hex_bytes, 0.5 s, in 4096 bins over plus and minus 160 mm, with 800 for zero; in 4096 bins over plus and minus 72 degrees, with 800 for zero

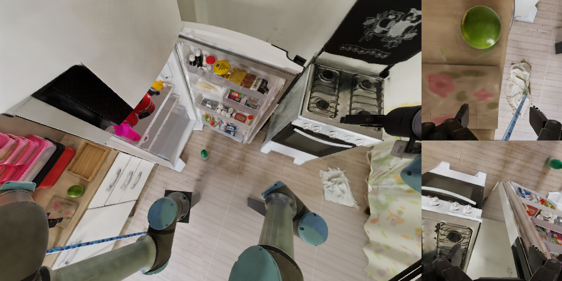R 475 440 211, 4 89 46, -99 -2 11, 87. L -835 754 -153, 0 100 0, 97 0 -24, 79. Camera 850, -4 95 32, 100 4 0

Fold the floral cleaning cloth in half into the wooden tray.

80080080080080080001A7A7824AB87FC80183A883
